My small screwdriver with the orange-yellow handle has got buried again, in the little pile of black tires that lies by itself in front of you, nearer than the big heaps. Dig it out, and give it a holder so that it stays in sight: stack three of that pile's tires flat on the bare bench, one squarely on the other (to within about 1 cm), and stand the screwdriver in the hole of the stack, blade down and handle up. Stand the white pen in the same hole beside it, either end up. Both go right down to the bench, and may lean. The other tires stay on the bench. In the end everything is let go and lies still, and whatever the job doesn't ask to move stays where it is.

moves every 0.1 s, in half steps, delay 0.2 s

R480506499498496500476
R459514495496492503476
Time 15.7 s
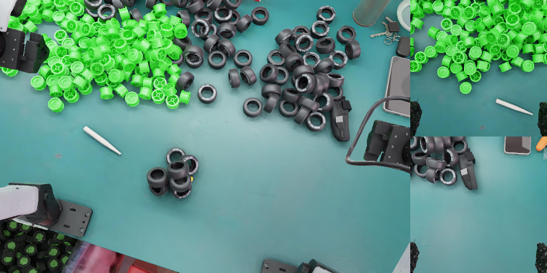C573 R583666298513590542596498474094 L414665344513590542596499473094

R435522495495488505487
R417518495497486504500
R417512495499486504500
R419512497501488506500
R421516500499490506500
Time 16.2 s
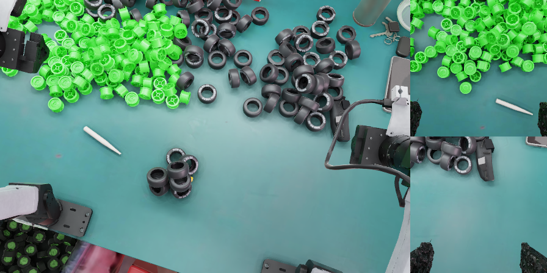C573 R573671299506592537599500484070 L414665344513590542596499473094

R417518501499490506500
R444508501501496506500
R448512501499496506500
R442518504497496506500
R424530506491490507500
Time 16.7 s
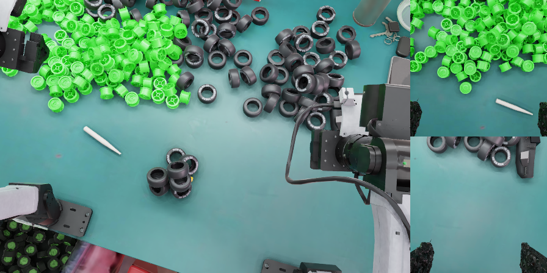C573 R557676299499594534600503496070 L414665344513590542596499473094

R436526505491492507500
R436528506491494509500
R430528503491492509500
R413530501489488511500
R430524501491492511500
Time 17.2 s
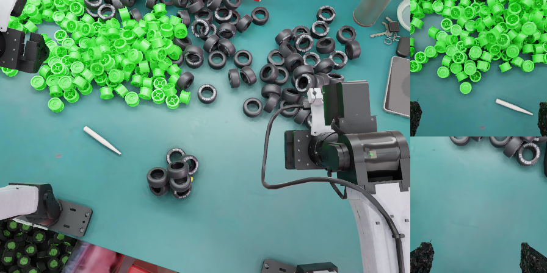C573 R543681300493595529600506505070 L414665344513590542596499473094

R428526502489492511500
R421526498489490511500
R407530498488486514500
R429524497489490511500
R429520499492492513500
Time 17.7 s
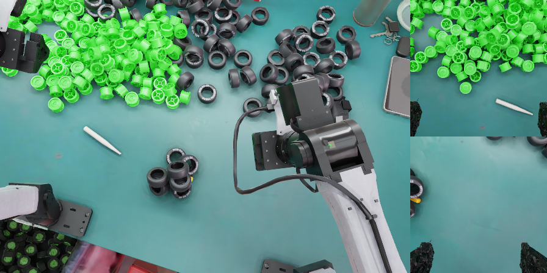C573 R528686300487596523598510516070 L414665344513590542596499473094

R421514500492490513500
R403516499492484515500
R423512500492488513500
R424504502494490515500
R418500503494490515500
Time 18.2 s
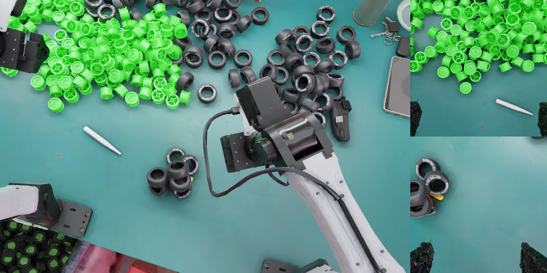C573 R516691300482597517596514524070 L414665344513590542596499473094

R400504503494484515500
R420500503494488515500
R422500502494488515500
R417498501494488515500
R403498501492484515500
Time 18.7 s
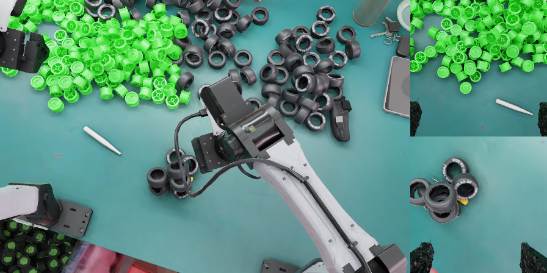C573 R503696300477597511593519532070 L414665344513590542596499473094

R419500499492488513500
R437508496489492510500
R451512494489494508500
R453514494489492506500
R457514494491494505500
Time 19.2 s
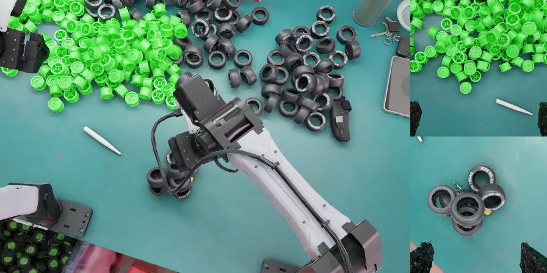C573 R491699301473596504589523539070 L414665344513590542596499473094

R467510492490496503500
R475508493492496503500
R479506493490498501500
R481508492490498501500
R481508492490498501500
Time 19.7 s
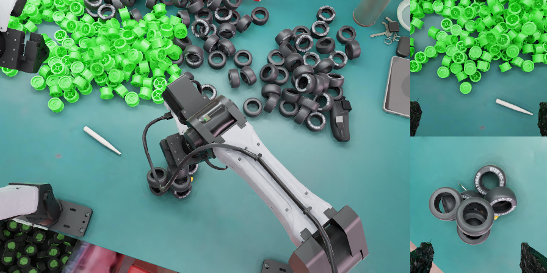C573 R487703301474597500589524540070 L414665344513590542596499473094

R482510488490498499500
R484506488492498501500
R485500490492498501500
R487496492494498503500
R487496492494498503500
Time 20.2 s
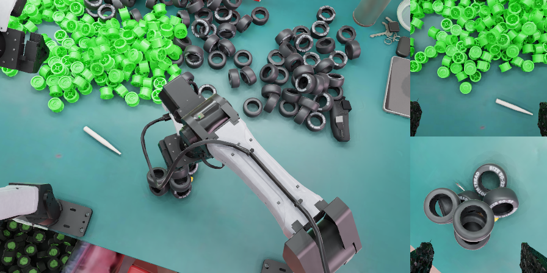C573 R487706301476597498589523540070 L414665344513590542596499473094

R487494492494498503500
R487494492494500503500
R487494492494498503500
R487494492494498503500
R487494492494500503500
R487494492494500503500
R487494490494498503500
R487494492494498503500
R487494492494498503500
R487494492494498503500
R487494492494500503500
R487494492494500503500
R489496489494500503500
R490496489494500501500
R493496491494500501500
R493496491494500501500
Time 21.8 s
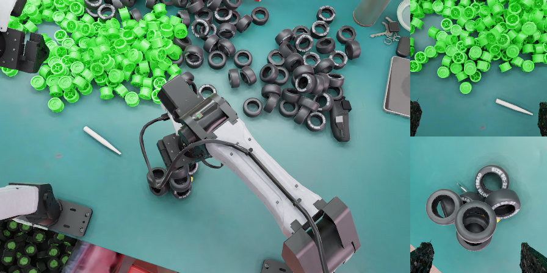C573 R486706301475597497588524540070 L414665344513590542596499473094

R493496491494500501500
R493496491
R493496493
R493496493
R493496491
R493496491
R493496491
R488508485491492505500
R483518478487482508500
R480526472483476508500
R480532468479472509500
R484544470478478505500
R488550471478482501500
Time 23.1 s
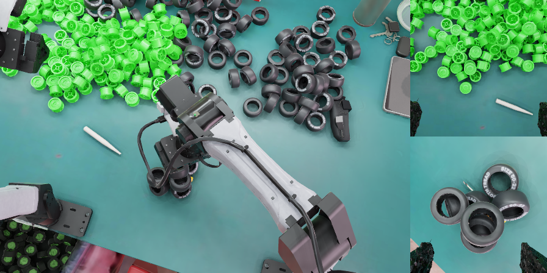C573 R484708300473596492585527544070 L414665344513590542596499473094

R495550476479488497500
R499552478479492493500
R501546478481494492500
R501538480483496494500
R500522482488496498500
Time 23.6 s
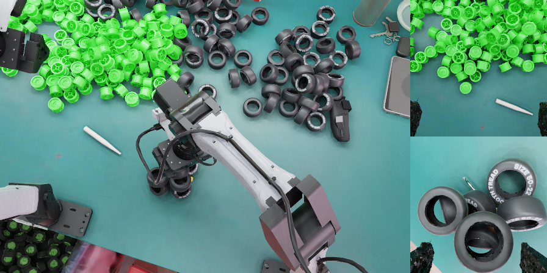C573 R483717298476595481583530547070 L414665344513590542596499473094

R500512482490496499500
R500506482490496499470
R500506482490496499470
R500506482490496499485
R500506482490496499491
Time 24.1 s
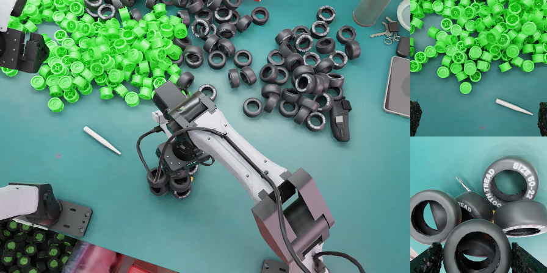C573 R483720298478595479583530547050 L414665344513590542596499473094

R500506482490496499491
R500506484492498499491
R498474486494498501490
R499442492498500502490
R515438510512500502490
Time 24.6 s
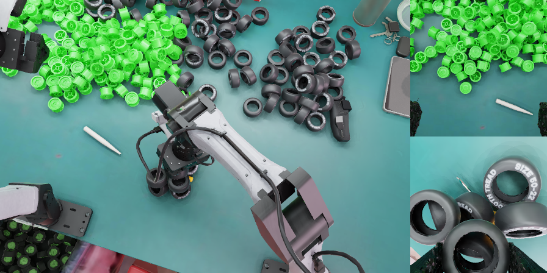C573 R482721297477595478583531547050 L414665344513590542596499473094

R534446528529502504490
R557468537543504504490
R569478549558504508490
R570484571568506511490
R564490586574504512490
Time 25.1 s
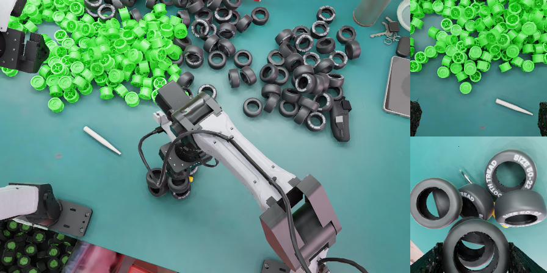C573 R486717297477596483582529550050 L414665344513590542596499473094

R559494591576504512490
R557494595579504514490
R555492598579504514490
R554490600580504513490
R552486602580504513490
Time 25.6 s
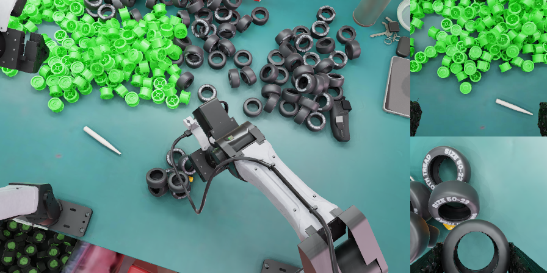C573 R500723302472595511581517556050 L414665344513590542596499473094

R547480599578504512490
R534466590568504511490
R525460583562504512490
R520458574558504512490
R521464564552504511490
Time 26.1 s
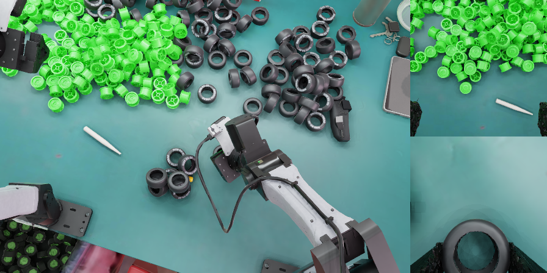C573 R510731310468588536580504560050 L414665344513590542596499473094

R515458554543504508490
R509456551535506507490
R508464543527506504490
R509474535521508503490
R512486529514508500490
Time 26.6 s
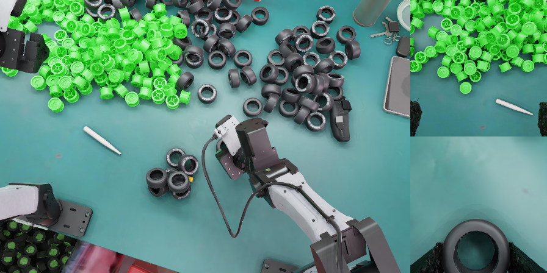C573 R511732315464580548579498561050 L414665344513590542596499473094

R514492526512508500490
R515496524510508499490
R514490526512508500490
R514482526514508500490
R512482527514508500490
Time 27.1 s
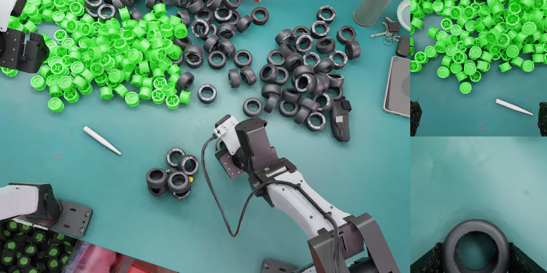C573 R511734315465581548579498561050 L414665344513590542596499473094

R512482527514508500490
R514482526514508500490
R514482526514508500490
R514482526514508500490
R514482526514508500490
R514482526514508502490
R511484525512508500490
R508488517510506501490
R506490511508504501490
R504490512506504501490
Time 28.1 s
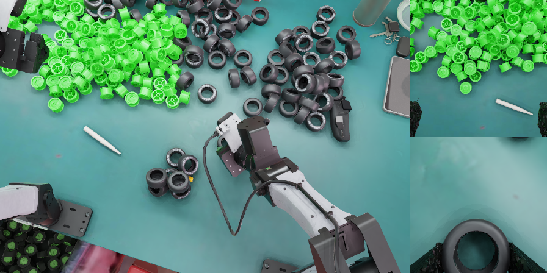C573 R512733317466579550580497560050 L414665344513590542596499473094

R505492509506504501490
R505492509506504499490
R505492509506504499490
R505492509506504499490
R505492507506504501490
R505492507506504501490
R503492508
R503492506
R503492506
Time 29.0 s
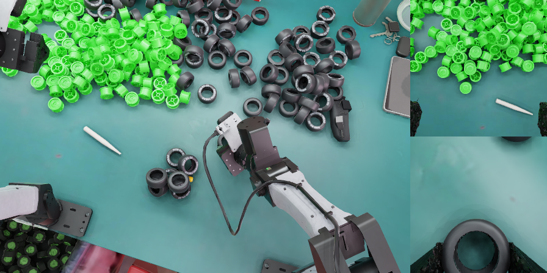C573 R513732317466579552580496559050 L414665344513590542596499473094

R503492506
R503492506
R503492506
R503494504
R503494504
R503494504
R501492504
R500492502
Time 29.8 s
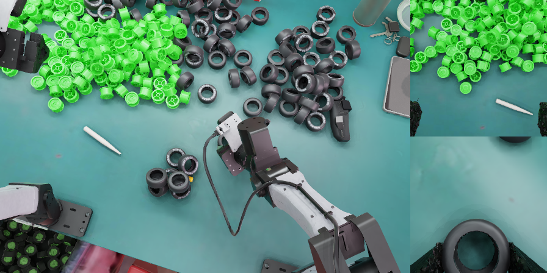C573 R513732318466578553580495559050 L414665344513590542596499473094

R502502500498500500490
R502510498496500499490
R503516496494500499490
R503522494492500497490
R503520496494500497490
R503514496
R502510498496500499526
R502510498496500499526
R502510498496500499518
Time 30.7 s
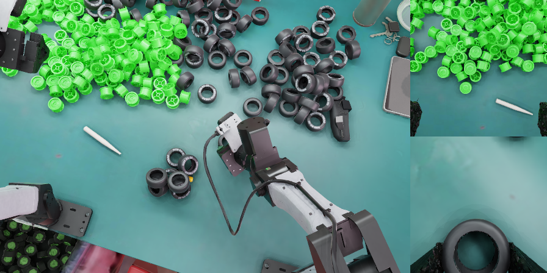C573 R513734317466579552581496559054 L414665344513590542596499473094

R502510498
R502508498
R502506498
R504474497
R503444496500500500500
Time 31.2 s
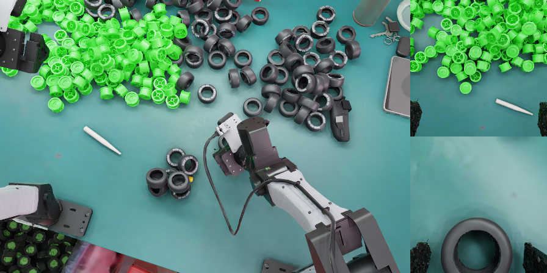C573 R513735317467579551581496559075 L414665344513590542596499473094

R501428490
R495410491506496501500
R488428485509482495500
R485452476509466489500
R482472470510456483500
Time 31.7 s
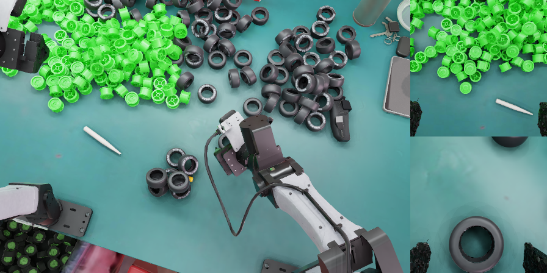C573 R514727316466578552580495559075 L414665344513590542596499473094

R475474465512448482500
R467468466516444484494
R463464465518442485494
R463464465518442485500
R463466465518442485500
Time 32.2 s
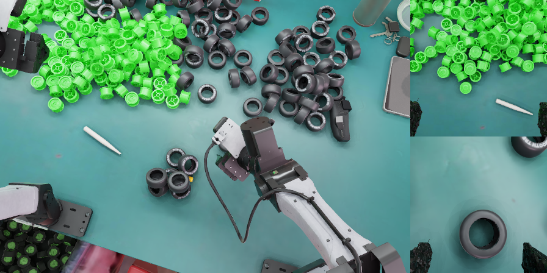C573 R513725313464579549564483575072 L414665344513590542596499473094

R465466464516442486500
R465466464516440486500
R465464464518440485500
R461460465520440487500
R461460463521440489500
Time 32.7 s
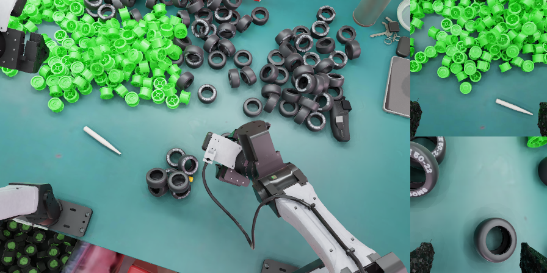C573 R510723308459580544533468589070 L414665344513590542596499473094

R463460463521442491500
R465462464521442491500
R463460465521442491500
R463462463521440491500
R463462463521440491500
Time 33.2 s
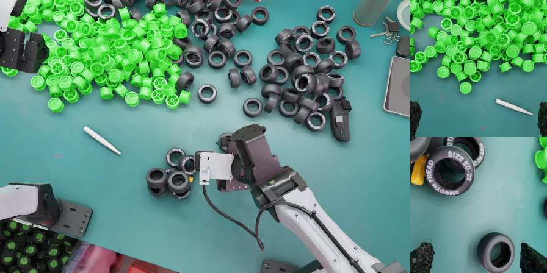C573 R506721304454579541505456590070 L414665344513590542596499473094

R465464462521440493500
R465466462521440493500
R465470464519442491500
R463472465519440491500
R460478475517450494500
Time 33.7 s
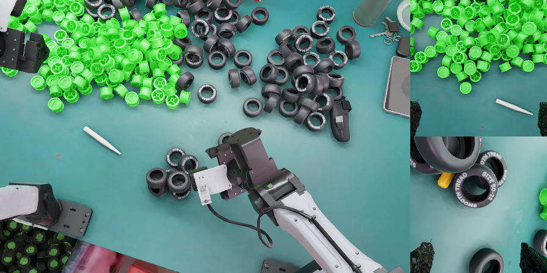C573 R503720299449579535470446579070 L414665344513590542596499473094

R461488481516460496500
R466492484510472499500
R470498490504480501500
R473500496503488504500
R473504497501490504500
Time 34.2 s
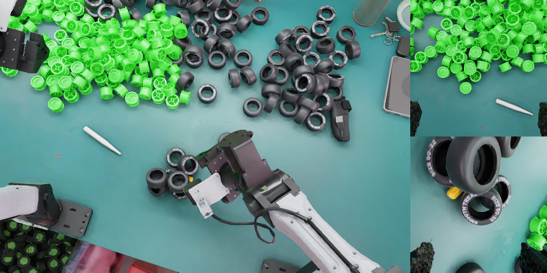C573 R499719298446578531453442566070 L414665344513590542596499473094

R473506496499492504500
R475510493499492504500
R475510493498492502500
R479506491498494502500
R482504488496494503500
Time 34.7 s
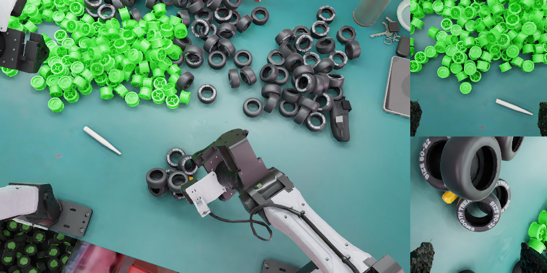C573 R497721299446578531452441565070 L414665344513590542596499473094

R487500490496494503500
R489500489496496503500
R488502487496496503500
R488500487496496503500
R490502487496496503500
R490502487494496501500
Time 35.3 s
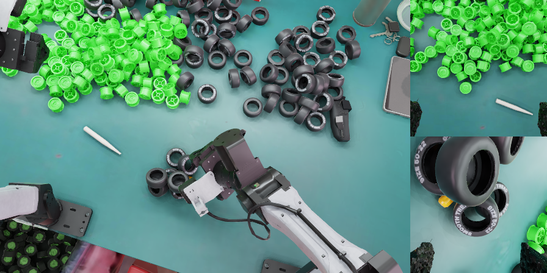C573 R496721299445577531452440564070 L414665344513590542596499473094

R490502485494496501500
R490502485494496501500
R490502485494496501500
R490502485494496501500
R490502485494496501500
R492502487494496501500
R495502491
R497500492
R497500492
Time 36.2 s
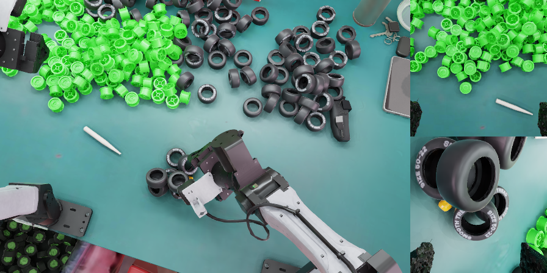C573 R495722299445578531451440563070 L414665344513590542596499473094

R497498492
R497498492
R497498492
R497498492
R497498492
R497498494
R497498496
R498496498
R498496500
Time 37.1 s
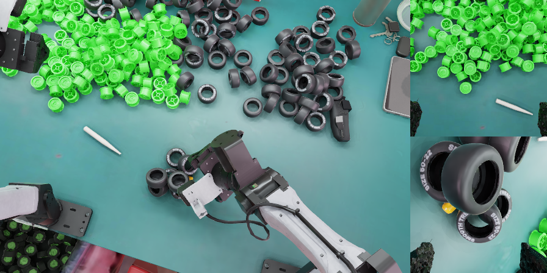C573 R495722298444578529451441564070 L414665344513590542596499473094

R498496500
R490490517497500510461
R480486535496500519461
R476486546495500523480
R477484552495502525500
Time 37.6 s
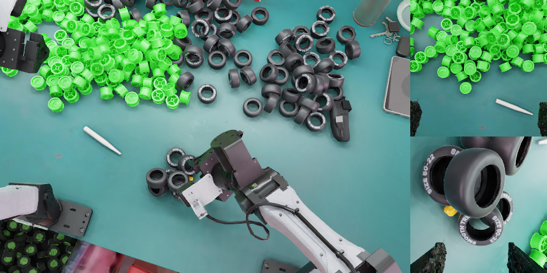C573 R494723297443578525451442565032 L414665344513590542596499473094

R472488548499502522500
R468494545501502522500
R463504537504502516500
R462508531506502511500
R464504531509502507500
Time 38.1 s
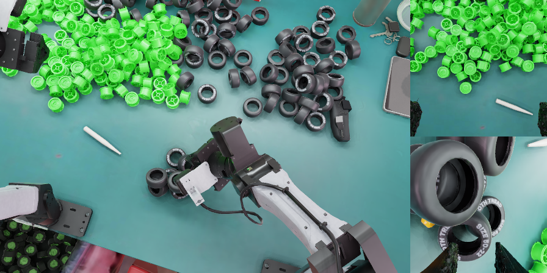C573 R490726302436574521456443569032 L414665344513590542596499473094

R466502531511502507500
R475494527511502507500
R485490526511504505500
R491486525511504505474
R491486523510504503474
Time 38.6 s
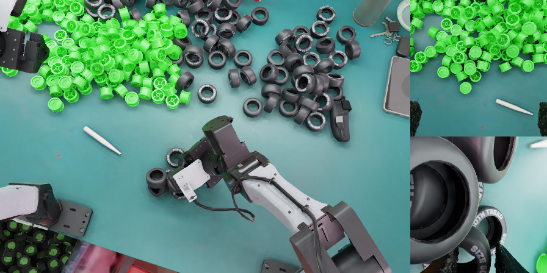C573 R486729304435573520457442569032 L414665344513590542596499473094

R493488523508504503489
R494490519508504501495
R494490519508504501495
R494490519508504501495
R500464514508504501490
